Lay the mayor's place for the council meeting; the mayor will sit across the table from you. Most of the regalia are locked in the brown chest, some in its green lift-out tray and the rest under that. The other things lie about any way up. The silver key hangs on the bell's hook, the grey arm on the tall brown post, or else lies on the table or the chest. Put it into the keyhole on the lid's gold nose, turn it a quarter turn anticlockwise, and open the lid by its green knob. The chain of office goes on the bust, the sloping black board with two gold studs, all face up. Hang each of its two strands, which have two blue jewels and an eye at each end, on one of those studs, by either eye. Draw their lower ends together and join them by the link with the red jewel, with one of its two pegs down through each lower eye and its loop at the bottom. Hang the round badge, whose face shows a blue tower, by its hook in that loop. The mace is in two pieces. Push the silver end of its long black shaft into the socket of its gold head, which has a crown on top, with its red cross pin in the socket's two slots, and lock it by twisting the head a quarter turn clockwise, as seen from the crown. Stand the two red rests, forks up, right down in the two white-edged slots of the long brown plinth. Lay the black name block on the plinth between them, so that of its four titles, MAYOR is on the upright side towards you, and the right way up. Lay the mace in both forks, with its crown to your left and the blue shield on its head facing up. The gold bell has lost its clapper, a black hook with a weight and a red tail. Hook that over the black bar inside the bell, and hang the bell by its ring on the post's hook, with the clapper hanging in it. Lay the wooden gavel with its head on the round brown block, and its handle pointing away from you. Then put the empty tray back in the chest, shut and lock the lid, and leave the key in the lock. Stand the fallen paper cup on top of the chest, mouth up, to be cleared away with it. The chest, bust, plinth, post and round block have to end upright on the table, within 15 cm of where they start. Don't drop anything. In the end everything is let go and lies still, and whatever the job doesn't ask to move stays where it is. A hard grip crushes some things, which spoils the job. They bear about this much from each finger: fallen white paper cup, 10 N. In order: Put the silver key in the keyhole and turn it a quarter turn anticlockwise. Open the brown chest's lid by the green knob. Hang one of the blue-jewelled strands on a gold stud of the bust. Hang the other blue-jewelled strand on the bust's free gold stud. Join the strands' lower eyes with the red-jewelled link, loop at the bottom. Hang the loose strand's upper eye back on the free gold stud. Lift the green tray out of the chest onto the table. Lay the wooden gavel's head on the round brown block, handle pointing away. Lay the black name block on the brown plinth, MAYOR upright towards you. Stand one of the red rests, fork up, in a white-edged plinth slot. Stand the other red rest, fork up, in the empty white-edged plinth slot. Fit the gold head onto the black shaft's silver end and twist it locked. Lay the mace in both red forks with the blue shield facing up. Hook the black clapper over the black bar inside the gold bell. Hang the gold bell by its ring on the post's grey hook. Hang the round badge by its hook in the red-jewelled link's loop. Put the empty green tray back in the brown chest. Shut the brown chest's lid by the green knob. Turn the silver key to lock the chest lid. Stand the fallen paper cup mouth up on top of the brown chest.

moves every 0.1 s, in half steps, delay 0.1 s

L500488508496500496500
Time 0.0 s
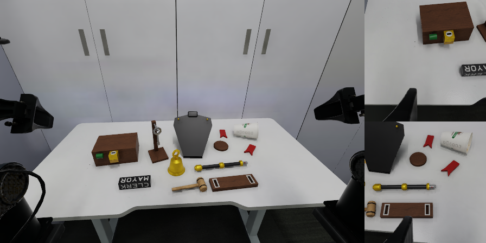C529 R577536326486563577599501517100 L429537314493566575600501508100

L501474516492500492500
L503448542483498483492
L504428566475496476492
L508426595471494476489
L513434613471492476492
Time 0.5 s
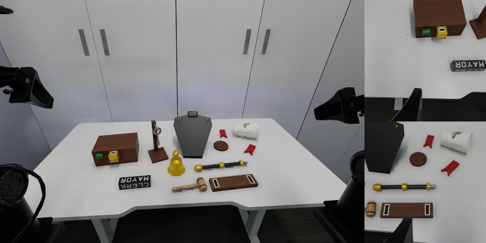C529 R577536326486563577599501517100 L429530319498574568599494509093

L522456632469490480485
L536472642469490478488
L547498649471490482483
L549514651471488488488
L559536646473490490485
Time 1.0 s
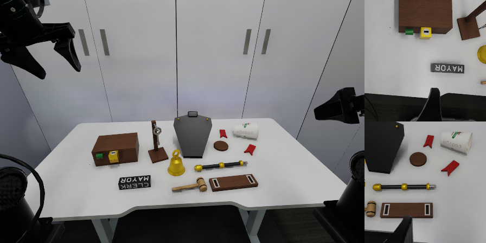C529 R577536326486563577599501517100 L435522348507589546597483518066

L564550638472490492489
L571570626474490494490
L573578619476490497494
L576592605478490499500
L578600595478490501500
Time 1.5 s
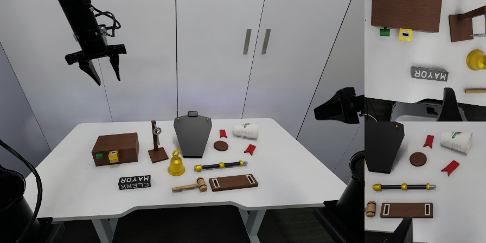C529 R577536326486563577599501517100 L448536375507597525595485528048

L579610581480490503500
L580616573482492503500
L581624559482492503500
L579630549482492505500
L576634537484492505500
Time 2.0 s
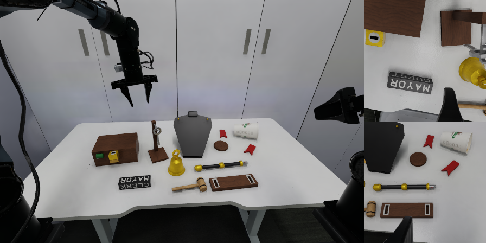C529 R577536326486563577599501517100 L464561390504600509593493535048

L575638527484492507500
L549592517492494506500
L526544508
L510506507
L506494508
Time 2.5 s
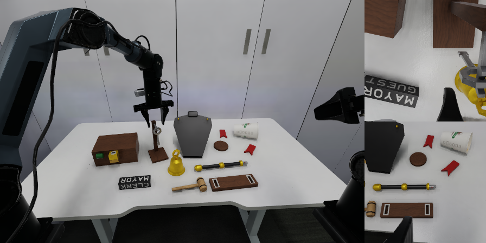C529 R577536326486563577599501517100 L474583392499600499592501539048

L506496506
L504498504
L504498504
L504498502
hold
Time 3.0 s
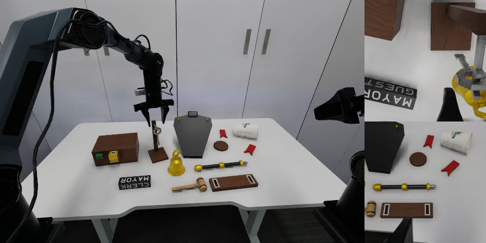C529 R577536326486563577599501517100 L475582393499600501592500540048

hold
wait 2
L500520500498502500500
L500540500496502498500
L500550500
L498550500
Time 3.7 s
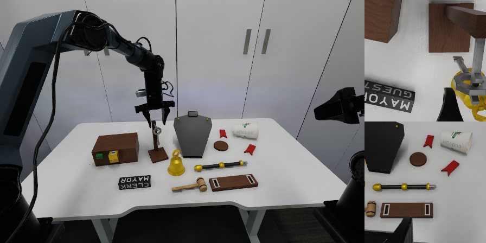C529 R577536326486563577599501517100 L475585394500600501592500539048

L496546496
L496542494
L496530494
L496518494
L496512494
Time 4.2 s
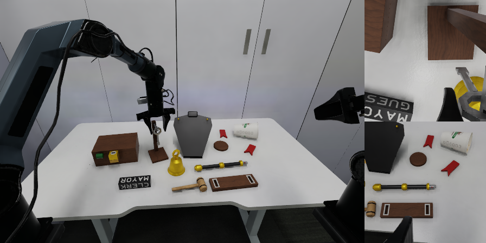C529 R577536326486563577599501517100 L475591394500600501592500538048

L496508494
L494508494
L496508494
L498506494
L500502496
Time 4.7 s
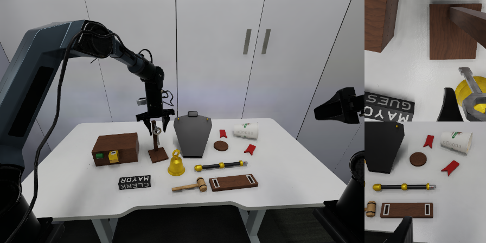C529 R577536326486563577599501517100 L475592394500600500592500539048

hold
hold
hold
L500500500500502500460
L500500500500502500460
L500500500500500500467
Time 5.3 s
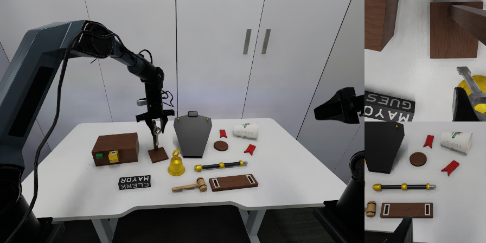C529 R577536326486563577599501517100 L475593394500600500592500538032

L498500500498500502469
L498500500498500502469
L500500500500500500469
L500490502
L500480500
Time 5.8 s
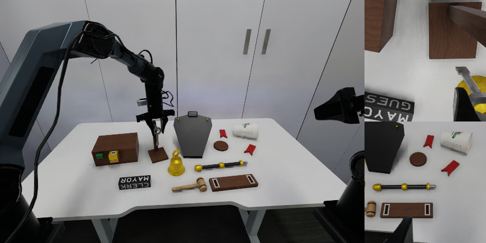C529 R577536326486563577599501517100 L475593394500600500592500538032

L500480500
L500482500
L507484488
L514486475
L520486465
L522490459
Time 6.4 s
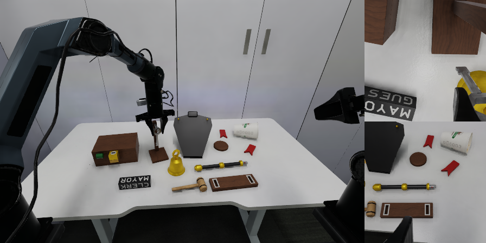C529 R577536326486563577599501517100 L476592391500600499592500538032

L516492471
L511494485
L506492494
L504494494
L506494494
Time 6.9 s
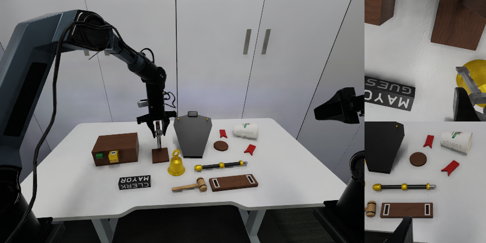C529 R577536326486563577599501517100 L477592387500600499592500539032

L506492496
L504494496
L500496500
L500494502
L500496504
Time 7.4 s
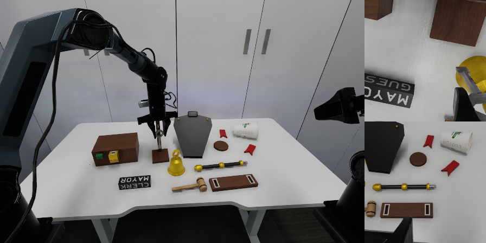C529 R577536326486563577599501517100 L478591386500600499592500538032

L500496504
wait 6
L492484496
L483470487
L464436462498502502490
L450410439
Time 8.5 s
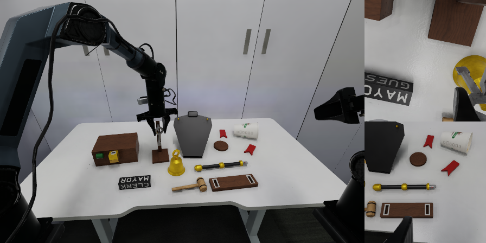C529 R577536326486563577599501517100 L478587386501600501592498539032

L439394422496504504490
L437390418496506502490
L437392416496506502490
L437394416494506504490
L440390426500506500490
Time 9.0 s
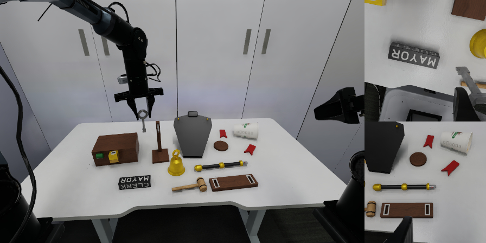C529 R577536326486563577599501517100 L467562373501600502593498537032

L444386437508506496490
L448378461522508493490
L451374481535510490490
L429406486530516498490
L405440484524520505490
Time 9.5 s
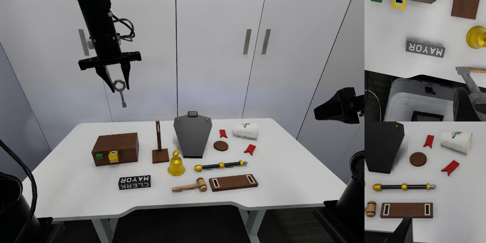C529 R577536326486563577599501517100 L457538365506599515594490533032

L407522472493520514490
L420590461467518516490
L444632473455514513490
L459650489455512509490
L474648529472510504490
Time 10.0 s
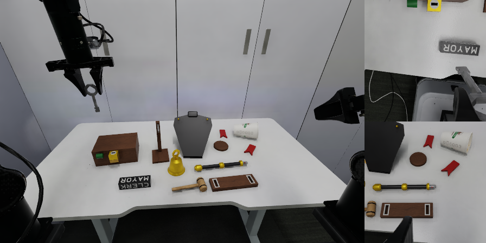C529 R577536326486563577599501517100 L438542360500600509598498522032

L484640559486508501490
L487636579496508500490
L489634583498506500490
L487632585
L487630589502504500490
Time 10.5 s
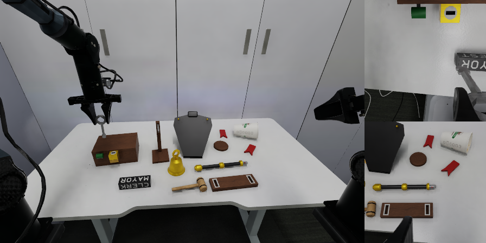C529 R577536326486563577599501517100 L435570372499600500598501518032

L486614563
L488600535
L493564514
L496536504
L498518498
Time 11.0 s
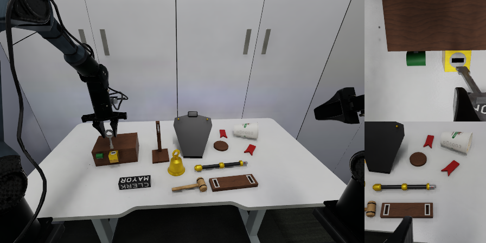C529 R577536326486563577599501517100 L433589382499600501599501517032

L498514496
L498514494
L498514494
L498512494
L498508496
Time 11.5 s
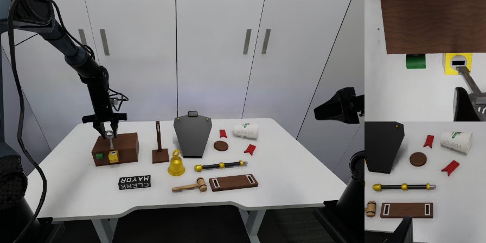C529 R577536326486563577599501517100 L433590382499600501599501516032

L498504496
L500502496
hold
hold
hold
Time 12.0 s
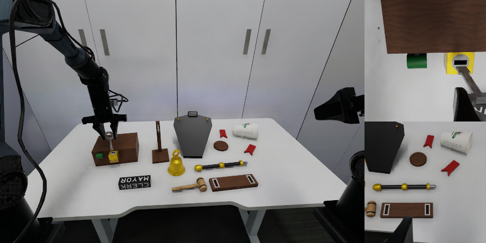C529 R577536326486563577599501517100 L432591382499600501599501516032

hold
L498510502506498498490
L498520504512498499490
L498516504512500501490
L500506506508500500490
L500498506
L500496506
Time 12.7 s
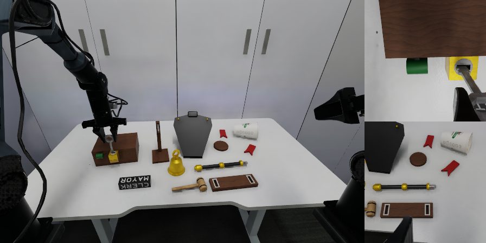C529 R577536326486563577599501517100 L432594382499600505599500516032

L500496504
L500496504
L500496504
L500496504
L500496504
L500496502
L500496502
L500496502
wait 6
L500500502
L500498502502498500490
hold
hold
hold
hold
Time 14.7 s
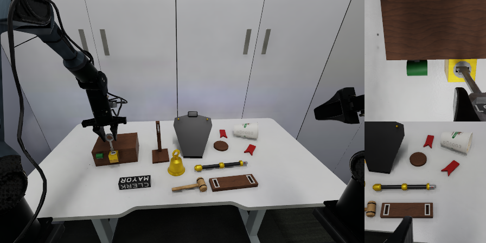C529 R577536326486563577599501517100 L432593382499600507599500517032

hold
L500510498
L500518498
L500526496
L500536494
L500532492
L501528490
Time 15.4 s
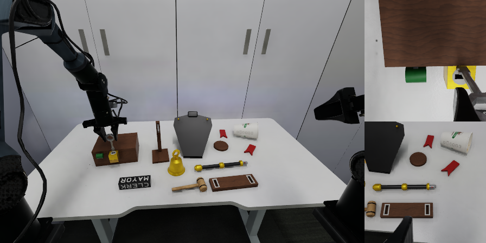C529 R577536326486563577599501517100 L432594384499600509599499517032

L501528490
L501528490
L499528490
L499528490
L501528490
L501526490
L501520490
L501514488
L501496488494502500490
L499478488
L495460488494500500490
L489442491496498500490
L496478496
L504518498498502500490
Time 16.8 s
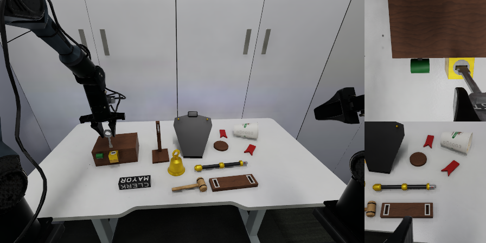C529 R577536326486563577599501517100 L431588383499600508598500518032

L508530496
L506526494
L506518492
L506514492
L506514492
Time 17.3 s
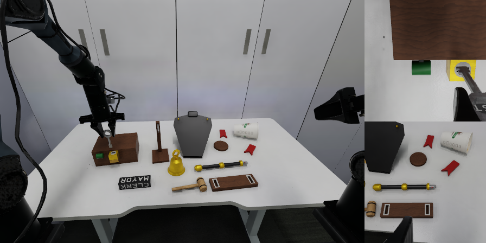C529 R577536326486563577599501517100 L431589383499600509598500518032

L504514492
L504510492
L502506496
hold
hold
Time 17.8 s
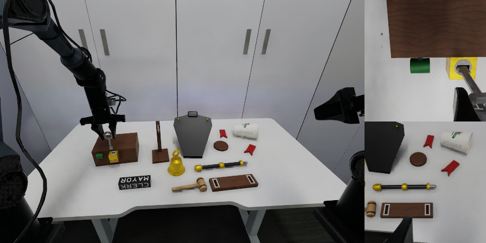C529 R577536326486563577599501517100 L431591382499600507598500518032

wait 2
L504508500
L506518500500502500490
L506516500
L502510500
hold
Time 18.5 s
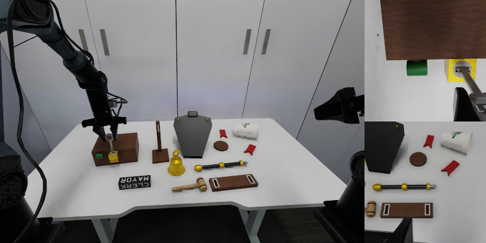C529 R577536326486563577599501517100 L432593382499600507599500517032

hold
hold
L498508500
L498516500
L498524498
L498530498
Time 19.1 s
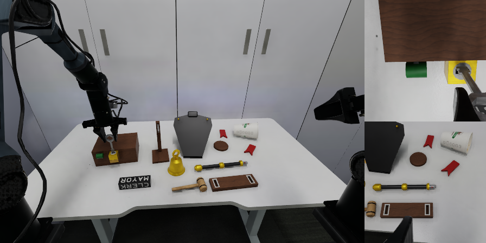C529 R577536326486563577599501517100 L432594382499600507599500517032

L498528498
L498528498
L498528498
L498528500
L498528500
L498528498
L498528498
L498528498
L498520498
L498514498
L498496498
L496478498
L490458497498496500490
L486440497
L492466502
L500504504
L502514504
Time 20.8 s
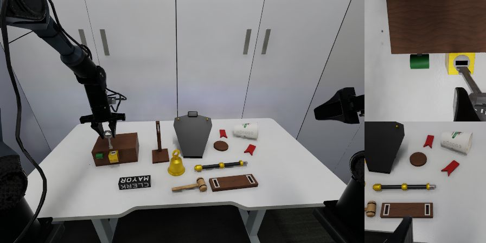C529 R577536326486563577599501517100 L432589382499600505599501517032

L500512504
L498504500
hold
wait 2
L500510500500500500490
L504518500
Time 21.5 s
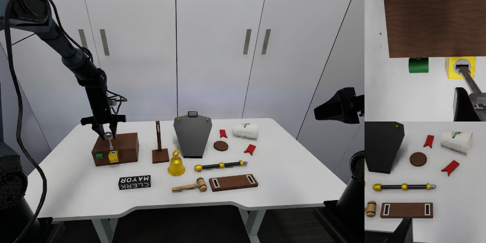C529 R577536326486563577599501517100 L432591382499600506599500517032

L504516500
L502510498
hold
hold
hold
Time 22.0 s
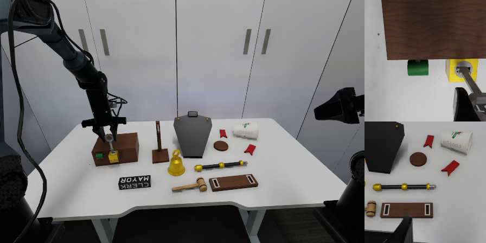C529 R577536326486563577599501517100 L432593382499600506599500517032

hold
L504500500
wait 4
L498508500
L498514500
L498522500
L498530502
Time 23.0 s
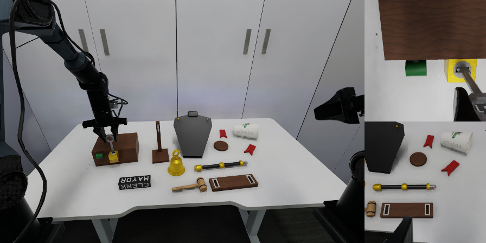C529 R577536326486563577599501517100 L432594382499600506599500517032

L498528502
L498526502
L498526502
L498528502
L498526502
L498526502
L498526502
L498526502
L498526502
L498526502
L498520500
L498514500
L498496500
L496478500
L490458499498498498490
L486440499498496500490
L494466502500498500490
L502504504502500498490
L502516504
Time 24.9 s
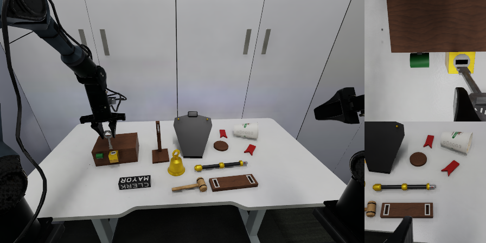C529 R577536326486563577599501517100 L432589382499600504599501517031

L500512502
L498504500
hold
hold
L502510500
